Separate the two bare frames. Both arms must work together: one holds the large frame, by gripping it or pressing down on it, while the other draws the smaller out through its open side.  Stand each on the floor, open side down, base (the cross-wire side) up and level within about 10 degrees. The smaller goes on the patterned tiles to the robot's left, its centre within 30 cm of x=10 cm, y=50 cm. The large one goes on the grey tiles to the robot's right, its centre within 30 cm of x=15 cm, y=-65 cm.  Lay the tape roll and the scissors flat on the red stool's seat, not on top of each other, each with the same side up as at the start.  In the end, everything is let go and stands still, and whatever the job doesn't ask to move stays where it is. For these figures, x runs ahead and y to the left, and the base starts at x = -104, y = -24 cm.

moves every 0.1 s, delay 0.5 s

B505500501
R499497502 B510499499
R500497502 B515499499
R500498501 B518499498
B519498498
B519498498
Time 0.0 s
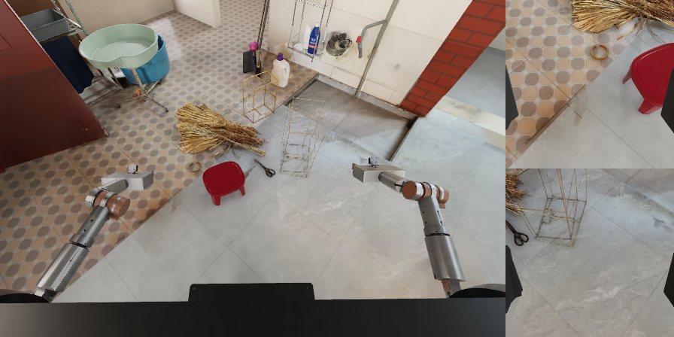C556 R618685383500566575600499501072e620641251 L387690378499569573600501500072e381641247 E500556

B519498498
B519498497
B519498497
B519498497
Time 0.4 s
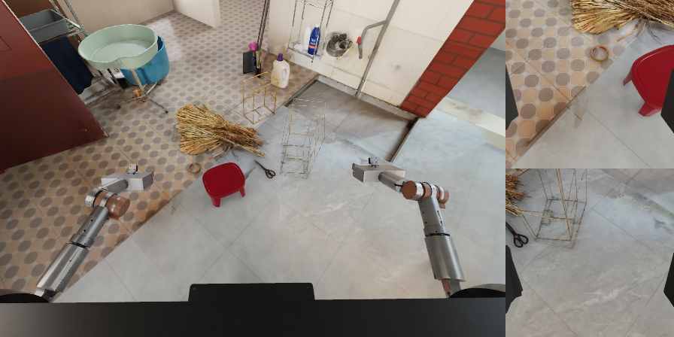C556 R618685383500566575600499501072e620641250 L387690378499569573600501500072e381641247 E500556

B519498497
B519498498
B519498498
B519497498
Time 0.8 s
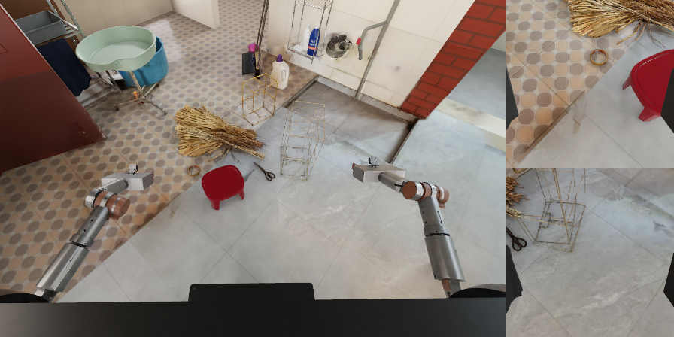C556 R618685383500566575600499501072e620641250 L387690378499569573600501501072e381641247 E500556

B520497498
B520497497
B520498497
B519498497
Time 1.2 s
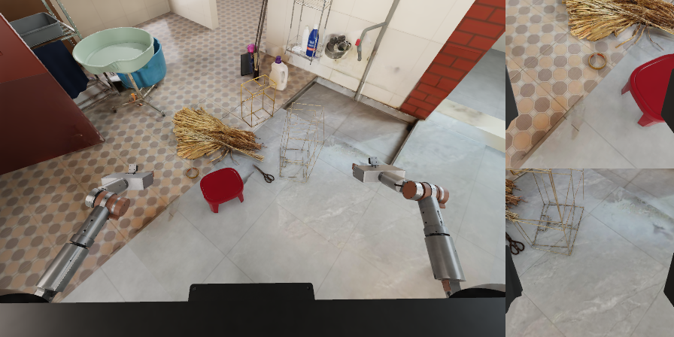C556 R618685383500566575600499501072e620641250 L387690378499569573600501501072e381641247 E500556

B519498497
B519498498
B519498498
B519498498
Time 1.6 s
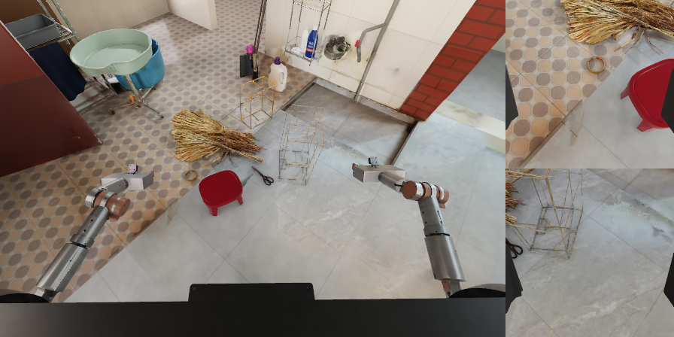C556 R618685383500566575600499501072e620641250 L387690378499569573600501501072e381641247 E500556

B519498497
B519498497
B520498497
B520498497
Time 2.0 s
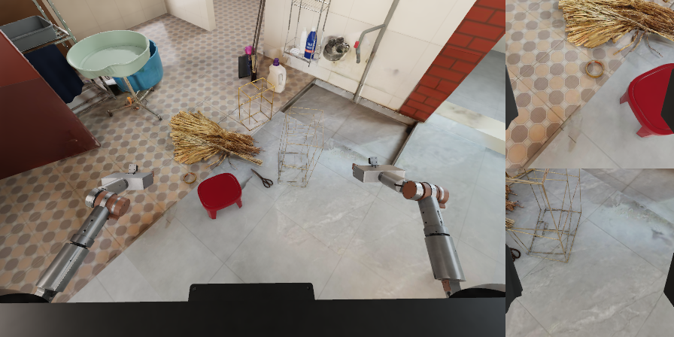C556 R618685383500566575600499501072e620641250 L387690378499569573600501501072e381641247 E500556

B520497497
B519497498
B519497498
B519498497
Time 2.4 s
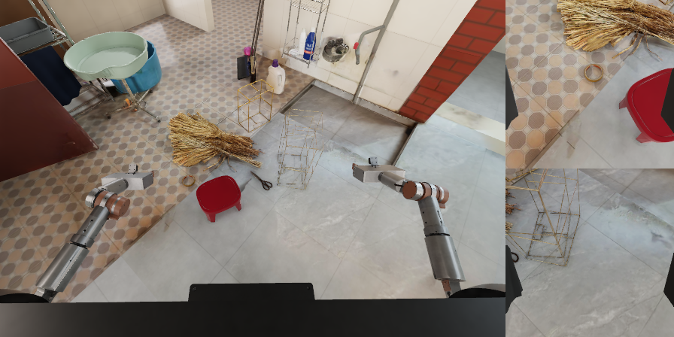C556 R618685383500566575600499501072e620641250 L387690378499569573600501501072e381641247 E500556

B519498497
B519498497
B519498498
B519498498
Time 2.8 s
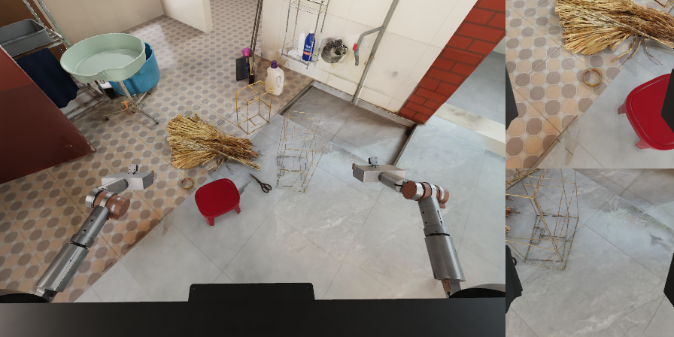C556 R618685383500566575600499501072e620641250 L387690378499569573600500501072e381641247 E500556

B519498498
B520498497
B520498497
B520498497
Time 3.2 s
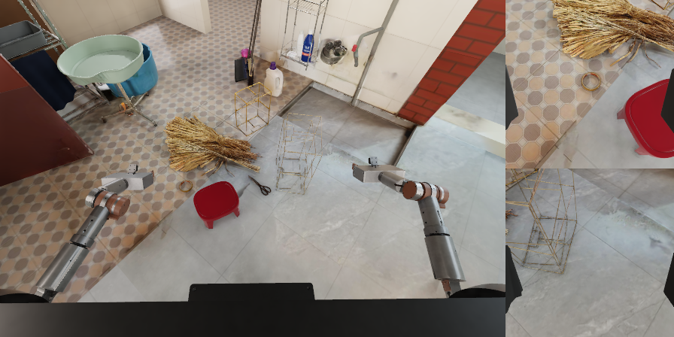C556 R618685383500566575600499501072e620641250 L387690378499569573600500501072e381641247 E500556

B519498497
B519497497
B519497498
B519497498
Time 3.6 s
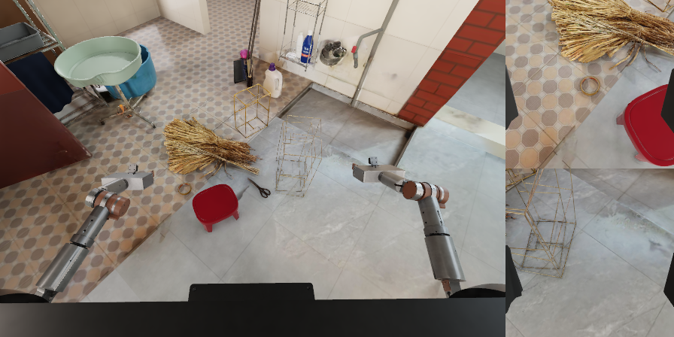C556 R618685383500566575600499501072e620641250 L387690378499569573600500501072e381641247 E500556

B519498498
B519498497
B519498497
B519498497
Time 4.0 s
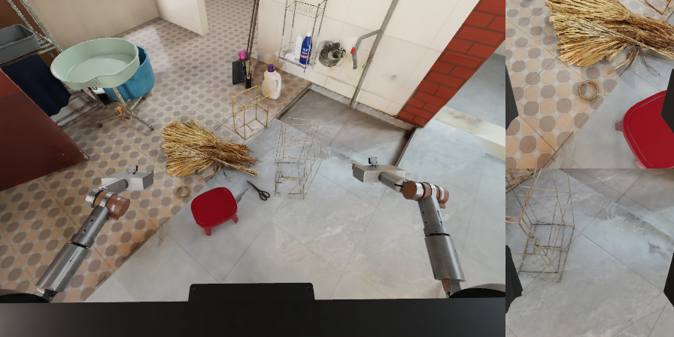C556 R618685383500566575600499501072e620641250 L387690378499569573600500501072e381641247 E500556

B519498497
B520498497
B520498498
B520498498
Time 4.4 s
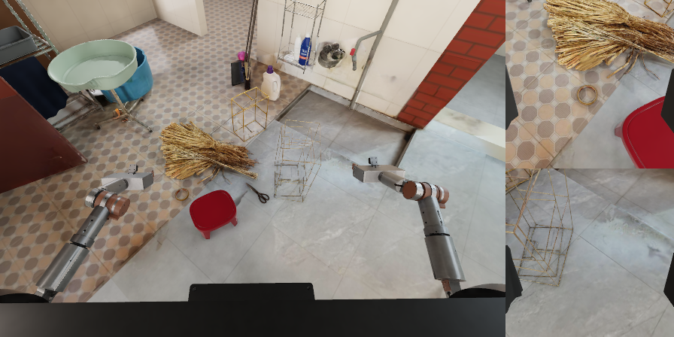C556 R618685383500566575600499501072e620641250 L387690378499569573600500501072e381641247 E500556

B519498498
B519498497
B519497497
B519497497
